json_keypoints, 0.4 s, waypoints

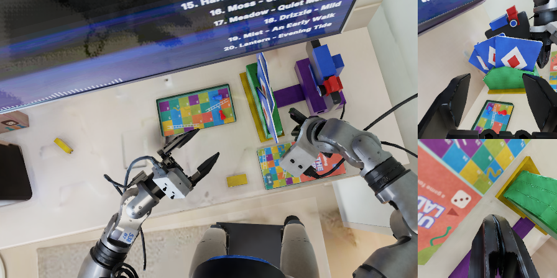R 323 -96 31, 21 31 -93, 49 78 37, 0. L 272 85 160, 66 -75 -2, -66 -58 -48, 57. Camera 156 -6 850, 18 12 -98, 3 -99 -12
{"right": {"points": [298.2, -133.8, 142.0, 318.0, -104.2, 26.9, 327.9, -88.5, 34.4]}, "left": {"points": [192.1, 174.7, 161.8, 246.6, 63.0, 141.0, 297.3, 107.2, 178.1]}}

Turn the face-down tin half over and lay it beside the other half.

{"right": {"points": [298.4, -132.1, 124.6, 317.1, -100.7, 9.8, 326.8, -84.9, 17.5]}, "left": {"points": [192.2, 174.7, 161.8, 246.2, 62.6, 140.8, 297.7, 107.5, 178.5]}}
